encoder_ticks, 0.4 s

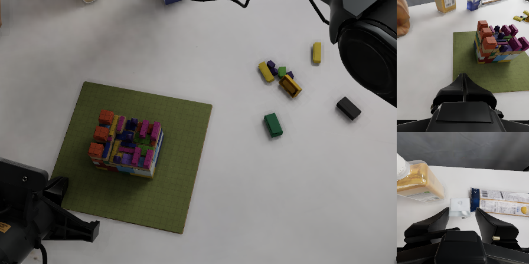R joints 40 131 -103 -20 38 32, 533 -102 97, 55 3 -83, 6 -100 0, 58. L joints -32 103 -15 1 -43 2, 272 132 13, 62 -39 -68, -54 -84 0, 0. Camera 8 -3 688, 39 -9 -92, -27 -96 -2
2504,3533,881,1826,2476,2417,58,1684,3223,1875,2059,1563,2067,0

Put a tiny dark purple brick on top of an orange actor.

2525,3473,902,1824,2500,2413,97,1683,3218,1874,2059,1589,2064,0
